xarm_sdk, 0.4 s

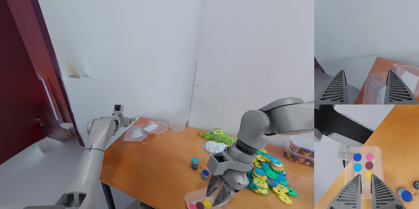R 36 -186 57, -8 27 -96, 97 23 -2, 28. L 508 233 117, 88 1 -47, 1 -100 -1, 119. Base. Camera -240 25 584, 90 -1 -43, -1 -100 0
right.set_servo_cartesian([36.5, -186.4, 56.9, -178.7, -16.5, 102.8])
right.set_gripper_position(196)
left.set_servo_cartesian([508.4, 233.0, 116.8, -179.2, -62.2, -0.2])
left.set_gripper_position(841)
base.move(0.0, 0.0, 0.0)

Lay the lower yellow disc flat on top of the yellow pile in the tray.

right.set_servo_cartesian([57.5, -204.4, 84.1, -178.3, -14.2, 89.2])
right.set_gripper_position(198)
left.set_servo_cartesian([508.5, 233.0, 116.6, -179.2, -62.2, -0.2])
base.move(-0.1, 0.0, 0.0)
